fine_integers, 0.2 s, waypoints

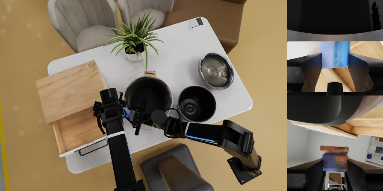R 433 171 279, 63 73 -25, -77 60 -20, 35. L 453 200 291, 21 -5 -98, -77 60 -19, 36. Camera 271 151 1064, 26 -11 -96, -39 -92 0
43314,17102,27907,-9391,15895,4582,3536,45290,20025,29145,-13153,26601,-2032,3554

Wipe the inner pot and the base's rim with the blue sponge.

43248,17094,27690,-9344,15991,4525,0,45330,19903,29183,-13272,26620,-2086,6322
